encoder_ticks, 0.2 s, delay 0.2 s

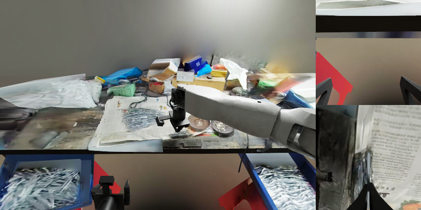R joints -76 -23 90 72 6 -34 79, 672 -18 28, 0 0 -100, 96 27 0, 3. L joints -31 3 2 -125 3 27 0, 443 243 -28, 92 1 -39, 0 -100 0, 89. Torso joints -555. Base. Camera 159 61 605, 77 2 -63, 2 -100 -2
1186,1783,3069,2865,2111,1666,2948,3,1695,2079,2075,623,2084,2359,2051,89,-555,0,0,2048

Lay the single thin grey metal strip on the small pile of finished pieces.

1187,1780,3067,2866,2108,1665,2950,0,1695,2079,2075,623,2084,2359,2051,89,-555,0,0,2048
